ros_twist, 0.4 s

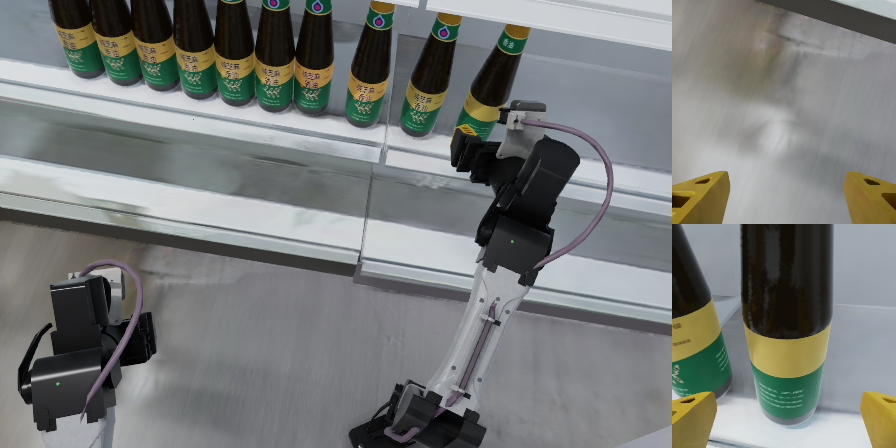R 276 -432 493, 91 -37 -18, -37 -93 0, 78. L 256 181 306, 55 -11 -82, -21 -98 -1, 60. Camera -130 81 1108, 46 -30 -84, -41 -91 10

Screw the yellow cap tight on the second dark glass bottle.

right_twist: {linear: {x: -0.033, y: 0.014, z: 0.000}, angular: {x: 0.00, y: 0.00, z: 0.00}}
right_gripper: {position: 0.079}
left_twist: {linear: {x: 0.000, y: 0.000, z: 0.000}, angular: {x: 0.00, y: 0.00, z: 0.00}}
left_gripper: {position: 0.060}
